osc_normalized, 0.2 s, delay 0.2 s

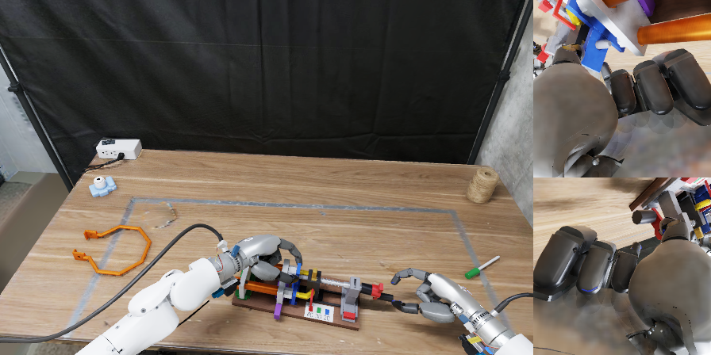R 398 -243 85, 21 68 -70, -98 18 -12, 40, tips -75 -138 231, -72 -187 231, -31 -138 134, -12 -143 127, 7 -146 125. L 433 -11 106, -12 -69 -71, 98 -18 0, 28, tips -52 153 219, -53 192 221, -18 147 127, 0 152 117, 17 159 112. Camera -65 50 836, 75 2 -66, 4 -100 1

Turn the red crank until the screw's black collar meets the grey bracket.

[0.013, -0.029, -0.010, -0.112, 0.074, -0.007, 0.11, 0.000, 0.000, 0.000, 0.000, 0.000, 0.000, 0.000, 0.000, 0.000, 0.000, 0.000, 0.000, 0.000, 0.000, 0.000, 0.000, 0.000, 0.000, 0.000, 0.000, 0.000, 0.68, 0.000, 0.000, 0.000, 0.000, 0.000, 0.000, 0.000, 0.000, 0.000, 0.000, 0.000, 0.000, 0.000, 0.000, 0.000]
